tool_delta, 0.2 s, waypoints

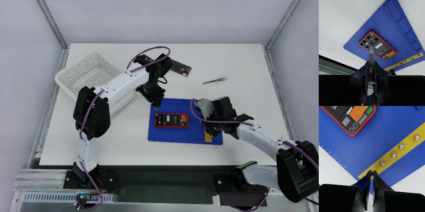R 211 912 377, -34 85 39, 75 0 67, 8. L -18 824 457, -3 100 9, 72 -4 70, 14. Camera 946, -1 88 48, 100 1 0

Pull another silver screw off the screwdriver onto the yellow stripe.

R502507509500494500496 L504506490492504558486
